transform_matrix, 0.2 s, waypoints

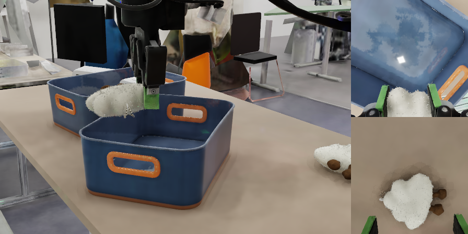R 694 -313 95, 0 0 -100, -86 -52 0, 83. L 369 -151 139, 1 0 -100, -28 -96 -1, 44. Camera 34 -756 327, 51 80 -30, 84 -54 1
right matrix: 0.518 -0.856 0.005 0.694 -0.856 -0.518 -0.004 -0.313 0.006 -0.002 -1.000 0.095; gripper: 0.083
left matrix: 0.959 -0.282 0.011 0.369 -0.282 -0.959 0.002 -0.151 0.010 -0.005 -1.000 0.139; gripper: 0.044

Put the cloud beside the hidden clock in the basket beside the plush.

right matrix: 0.512 -0.859 0.006 0.700 -0.859 -0.512 -0.002 -0.317 0.004 -0.005 -1.000 0.095
left matrix: 0.957 -0.291 0.004 0.369 -0.291 -0.957 0.006 -0.155 0.002 -0.007 -1.000 0.133; gripper: 0.005
